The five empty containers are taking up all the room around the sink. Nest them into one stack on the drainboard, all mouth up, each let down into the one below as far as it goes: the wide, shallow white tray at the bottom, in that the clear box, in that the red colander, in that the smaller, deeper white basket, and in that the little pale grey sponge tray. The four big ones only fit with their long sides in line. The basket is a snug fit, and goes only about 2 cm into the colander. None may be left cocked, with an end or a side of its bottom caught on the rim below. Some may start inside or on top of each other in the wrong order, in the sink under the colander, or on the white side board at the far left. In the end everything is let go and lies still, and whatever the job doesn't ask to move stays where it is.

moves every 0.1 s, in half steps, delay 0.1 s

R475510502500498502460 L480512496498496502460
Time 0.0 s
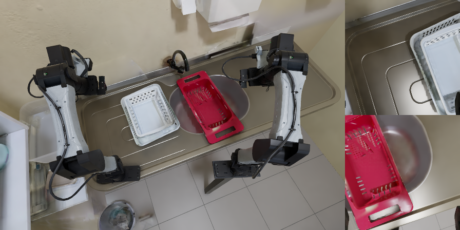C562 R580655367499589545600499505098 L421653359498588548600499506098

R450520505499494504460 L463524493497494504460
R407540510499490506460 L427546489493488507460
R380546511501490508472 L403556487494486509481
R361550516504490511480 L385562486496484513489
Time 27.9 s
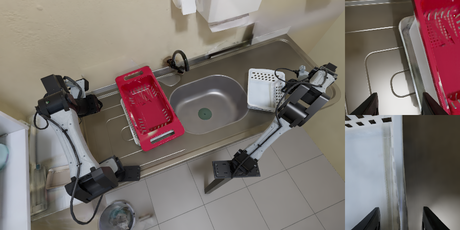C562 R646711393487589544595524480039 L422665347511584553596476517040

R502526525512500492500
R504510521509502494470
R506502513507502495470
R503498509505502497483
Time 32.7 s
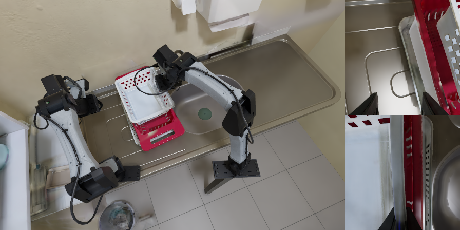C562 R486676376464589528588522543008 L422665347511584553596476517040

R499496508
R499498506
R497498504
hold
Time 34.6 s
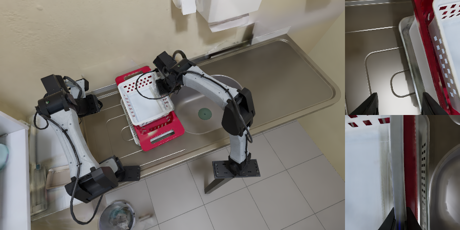C562 R486685378466590528588520542008 L422665347511584553596476517040

R501520494
R501526494
R501524494
R501522494
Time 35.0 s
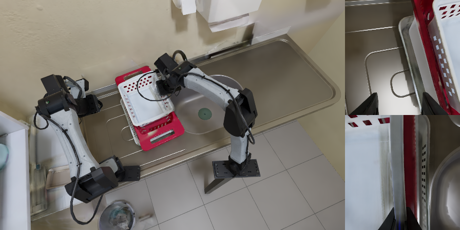C562 R486686378464588530588521543008 L422665347511584553596476517040

R503520492
R504518491
R506518491
R506518491
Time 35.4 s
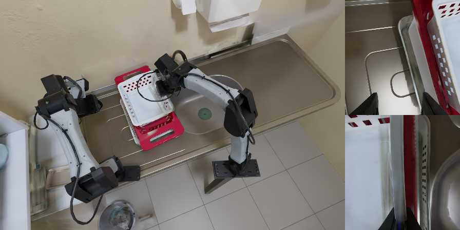C562 R486687378463588531588522543008 L422665347511584553596476517040

R506516491
R506516491
R506514491
R506514491494500497493
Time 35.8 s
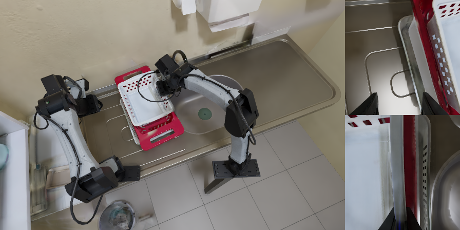C562 R486687378462587531587523543008 L422665347511584553596476517040

R506512491494500497493
R506512491494500497493
R504512491495500495521 L486510489495488503487
R506512491495500495521 L471522479493478505487
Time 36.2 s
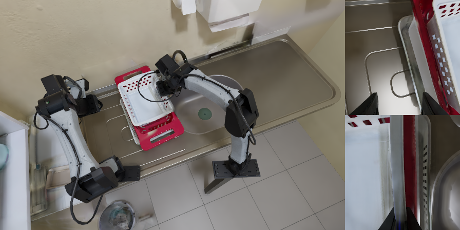C562 R486687378462587531587523543011 L422665347511584552596476517035

R505510493497500495517 L446542460486458512492
R505504497 L424554448481444517500
R508482501 L409560441478434520500
R511462504 L397562439477426524500
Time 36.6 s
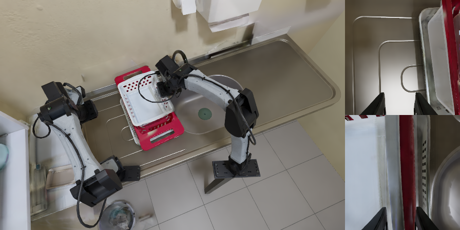C562 R487689377463588529588523542027 L416672340499589546591482536027

R517426507 L394564436477424526500
R518394511 L392564434477422528500
R536392502 L388560433477422528500
R553410489504496499500 L388558433476420530500
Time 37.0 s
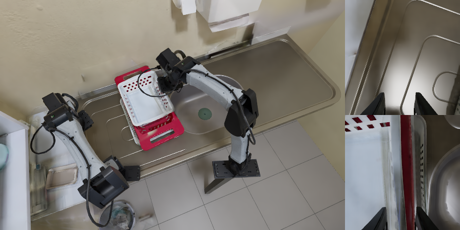C562 R488678378463588530588523541027 L403683330478593529573496568027

R591438466505492493500 L386556431476420530500
R619434450509488494500 L388558431476420530500
R638422441517486497500 L387558429476420532500
R642416442523484498500 L389556427474422534500
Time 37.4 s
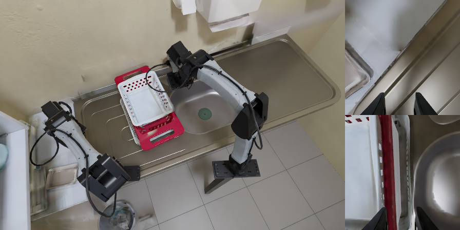C562 R505670374466589530589520542027 L387696318461592501538515591027

R623432449521484498500 L391556428474422534500
R603450455517482497500 L393554426473422536500
R573468464513484496500 L407554431478432535500
R554478471509484495500 L418552435480440533500
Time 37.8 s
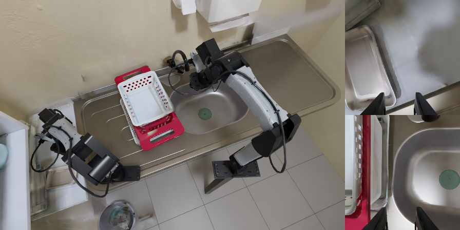C562 R522661369465587536588516545027 L374707309458587476506529595027

R529482477509486497500 L444544447485458528500
R513482484506490499500 L463538459490474523500
R504484489506492501500 L479520472493486517500
R503484492506494501500 L483506481494490513500
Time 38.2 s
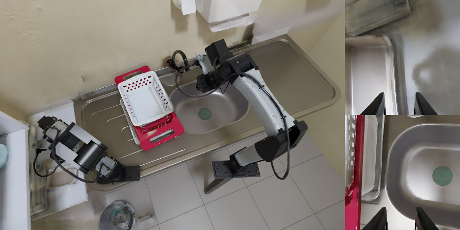C562 R527661366466587535586514549027 L368716303457582463485534593027

R503482494508494501500 L486496487494494509500
R503482494508496501500 L490498486493494507500
R503482494506496503500 L495498485491496505500
R501486496 L497498485491496503500
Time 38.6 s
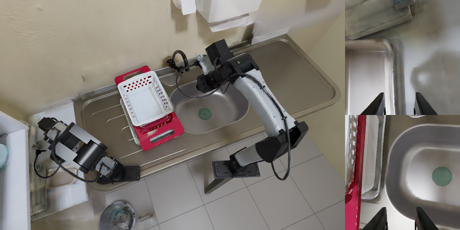C562 R527660366465587536585514551027 L366716303454581463482533593027

R500492498 L499500486492496501500
R498496502 L500500490494496501500
L501500494
hold
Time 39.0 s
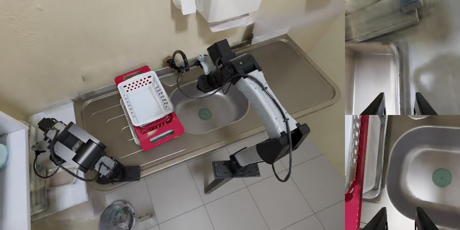C562 R528659365464586536584514552027 L366716301454579459480536591027

hold
hold
hold
hold
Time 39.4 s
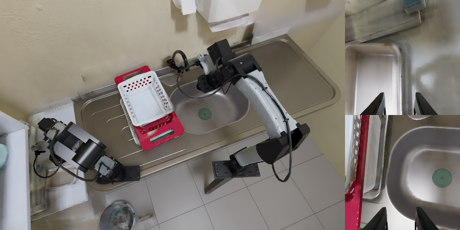C562 R527659365464586536584514552027 L366716301454578458479536591027

hold
hold
hold
L501518494
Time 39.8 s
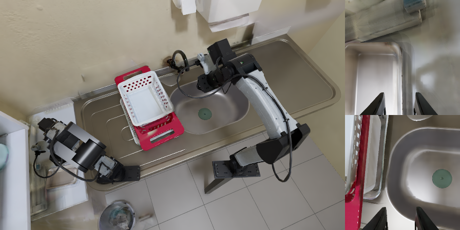C562 R527659365463586537584514552027 L366716300454578458479536591027

L502534488
L502544486
L498544487
L491534494506502503500
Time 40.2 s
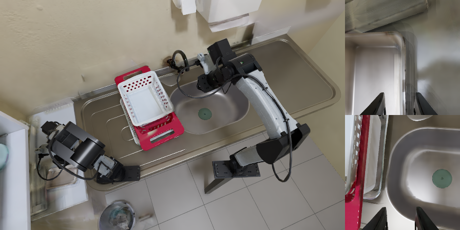C562 R527658365463586537584514552027 L368721298456579457479538590027

L488528498505502505500
L487518502505502505481
L489510506506504503481
L489502506506504503490
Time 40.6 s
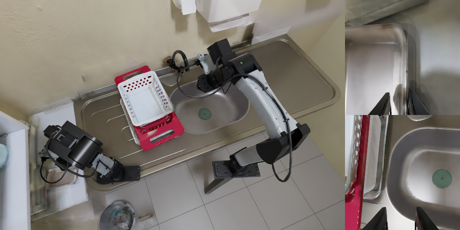C562 R527659365464586537584514552027 L368725296456578457478537590007

L491502506504504503500
L495502505504504501494
L495502505504502501495
L497502506
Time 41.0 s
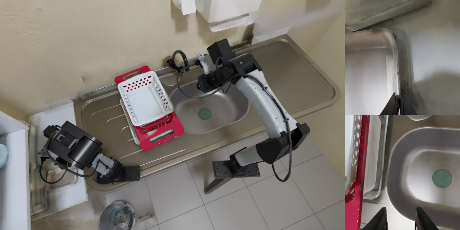C562 R527659365464586536584514552027 L367725297455578457479537590005

L497500506
L499488506
L499476504
L513448517504508499497
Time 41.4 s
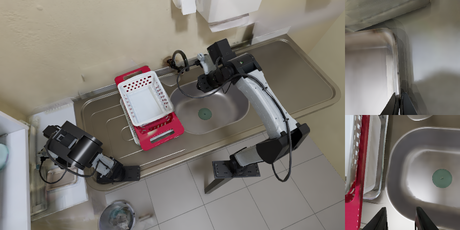C562 R527659365464586536584514552027 L367725297455578458479537591005

L527420529504512499497
L555394557504524501497
L582386578504534499497
L611392583503540494497
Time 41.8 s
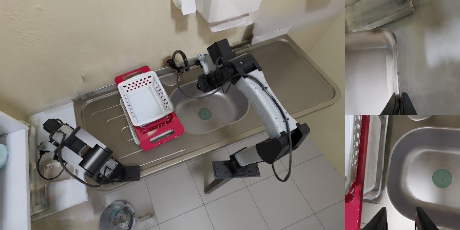C562 R527659365464586536584514552027 L371714304449579467488532594005

L624400577499538492497
L628404569497536491497
L627406565497534491497
L623406561499532494497
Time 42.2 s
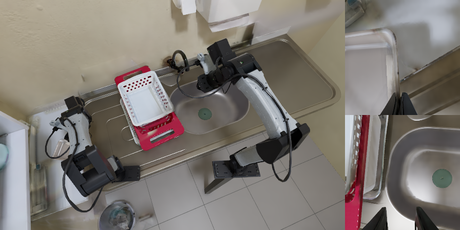C562 R527659365464586536584514552027 L389698324444582487517527595005

L620406558499532496497
L617410560498532498497
L615412561498534500497
L615414563502536500497
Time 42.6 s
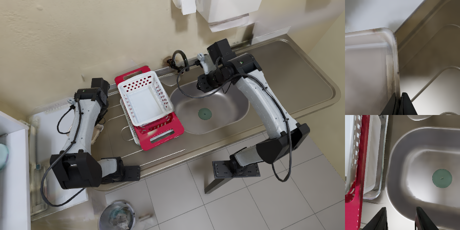C562 R527659365464586536584514552027 L410684340445583506542521588005

L613416563504538503497
L615420563504538503497
L616424565503540505497
L620432566503542507497
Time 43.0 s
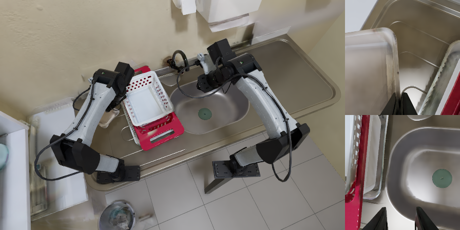C562 R527659365464586536584514552027 L434671357452584526566515573005

L625440565503542507497
L626460559501542508497
L624478555500542510497
L605522535496536511497
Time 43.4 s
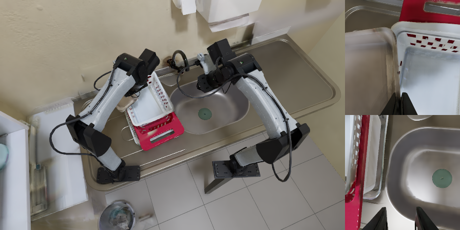C562 R527659365464586536584514552027 L455665368460583538580512559005

L590554520494532509497
L559592509495522507497
L544618504497516506497
L530610505500510502497
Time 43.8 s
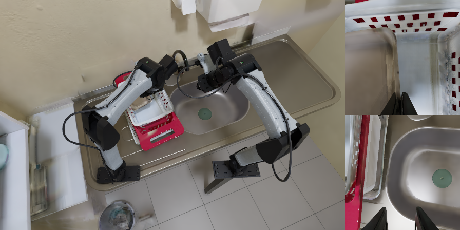C562 R527659365464586536584514552027 L468676371463584540588518545005

L523582510507506497497
L519546518511504496497
L514530515511504496497
L510510510508504499497
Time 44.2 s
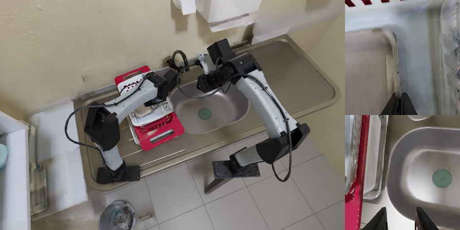C562 R527659365464586536584514552027 L470693371463584539589519542005

L505500505506502501497
L506496501
L506496499
L506494499
L506496499
L506496499
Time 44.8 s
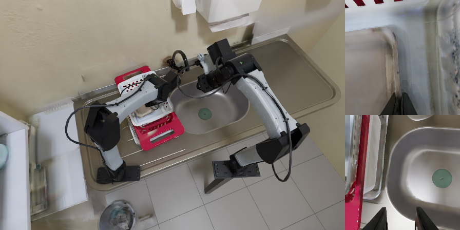C562 R527659365464586536584514552027 L471694372463584541589519542005

L504496499
L502496498
L500496500
hold
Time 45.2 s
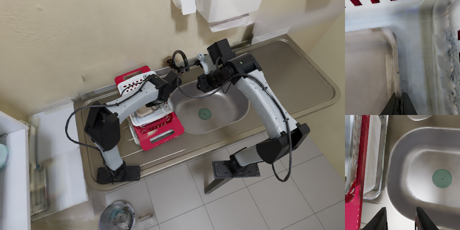C562 R527659365464586536584514552027 L471694372464583542589519541005

L498496500
L498496500
L498496500
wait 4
L500498500500500498517
